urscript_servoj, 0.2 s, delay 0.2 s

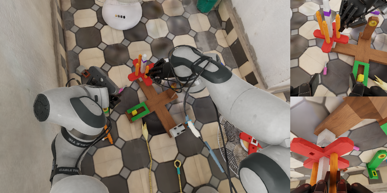R joints -4 24 9 -114 69 144 64, 665 -50 167, 31 63 -71, -89 45 0, 15. L joints -7 -4 8 -134 -49 140 94, 565 134 270, 31 -50 -81, -85 -53 0, 59. Camera 308 115 1003, 27 -14 -95, -21 -97 8
servoj([-0.0626, 0.4260, 0.1642, -1.9983, 1.2006, 2.5070, 1.1206]) # right
rq_move(211) # right
servoj([-0.1282, -0.0625, 0.1419, -2.3423, -0.8630, 2.4354, 1.6485]) # left
rq_move(86) # left

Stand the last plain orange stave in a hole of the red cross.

servoj([-0.0642, 0.4313, 0.1661, -1.9971, 1.2038, 2.5090, 1.1148]) # right
rq_move(247) # right
rq_move(85) # left
